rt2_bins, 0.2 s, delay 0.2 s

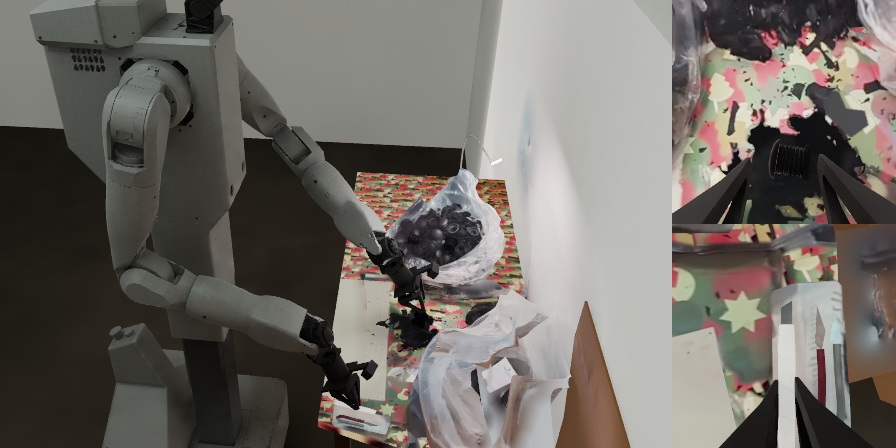R 475 -293 32, 50 -21 -84, -25 -97 9, 13. L 626 49 87, 57 -1 -82, -3 -100 0, 53. Base. Camera 571 -1464 1382, -10 82 -56, 99 12 0

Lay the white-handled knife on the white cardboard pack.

0 129 127 129 127 128 128 255 128 128 128 128 128 128 97 128 128 128
